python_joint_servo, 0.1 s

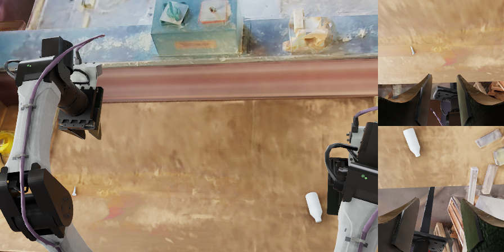R joints 3 91 89 -64 -5 -13, 336 -204 198, 39 12 -91, 29 -96 0, 60. L joints 29 101 102 -79 3 11, 291 387 195, 20 5 -98, 30 -95 1, 36. Camera -37 -219 1089, 40 37 -84, 44 -88 -18
right.servo_j([0.056, 1.586, 1.554, -1.124, -0.091, -0.222])
right.gripper.move(0.060)
left.servo_j([0.498, 1.766, 1.778, -1.379, 0.050, 0.186])
left.gripper.move(0.036)

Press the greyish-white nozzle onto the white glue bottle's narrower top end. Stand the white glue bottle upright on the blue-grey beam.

right.servo_j([0.115, 1.620, 1.476, -1.005, -0.114, -0.251])
left.servo_j([0.573, 1.842, 1.749, -1.364, 0.013, 0.213])
